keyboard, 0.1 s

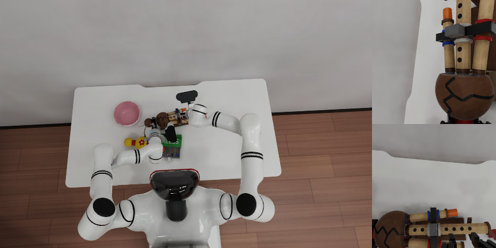R 9 1147 413, -10 94 33, 97 2 25, 30. L -175 1211 392, -14 71 69, 15 70 -70, 30. Camera 1300, 0 95 30, 100 0 0

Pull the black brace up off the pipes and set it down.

R> a6 f1 s1 x1 L> x30
